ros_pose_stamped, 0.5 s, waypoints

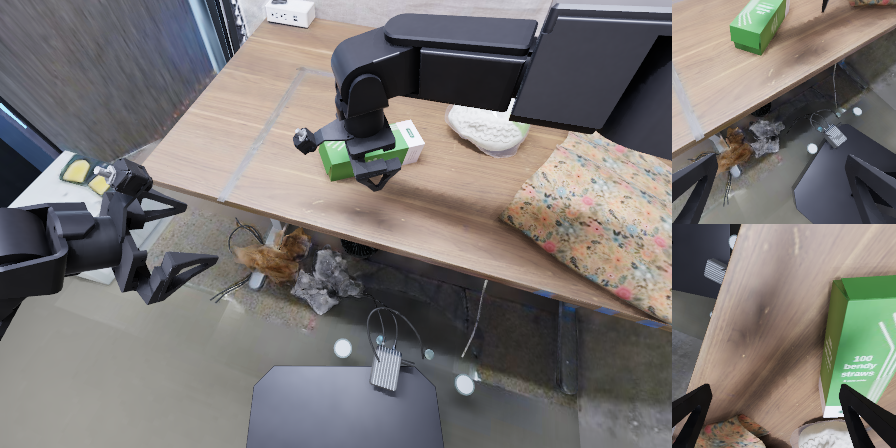R 562 -28 117, 3 -17 -99, 98 22 -1, 99. L 405 222 154, 46 -61 -65, -80 -60 0, 99. Base. Camera 215 26 510, 50 0 -87, 0 -100 0
right_pose: {position: {x: 0.5620, y: -0.0280, z: 0.1173}, orientation: {x: 0.624, y: 0.777, z: -0.055, w: 0.064}}
right_gripper: {position: 0.0993}
left_pose: {position: {x: 0.4048, y: 0.2221, z: 0.1535}, orientation: {x: 0.813, y: -0.404, z: 0.376, w: 0.187}}
left_gripper: {position: 0.0988}
base: {forward: 0.0000, left: 0.0000, turn_left: 0.000}

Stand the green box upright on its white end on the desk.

right_pose: {position: {x: 0.5619, y: -0.0279, z: 0.1171}, orientation: {x: 0.624, y: 0.777, z: -0.055, w: 0.062}}
right_gripper: {position: 0.0991}
left_pose: {position: {x: 0.4054, y: 0.2225, z: 0.1534}, orientation: {x: 0.813, y: -0.402, z: 0.380, w: 0.183}}
base: {forward: 0.0220, left: -0.0110, turn_left: 0.015}
